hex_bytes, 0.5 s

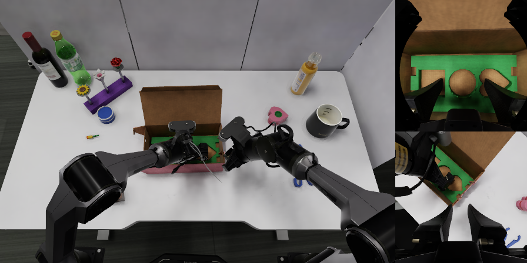R 103 736 306, -32 90 30, 72 3 69, 32. L -37 836 345, 1 94 33, 100 -1 2, 94. Camera 853, 0 89 45, 100 0 0

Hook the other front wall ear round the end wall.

8D08378206C4771ACDACC7566EE5117CA7F388A286
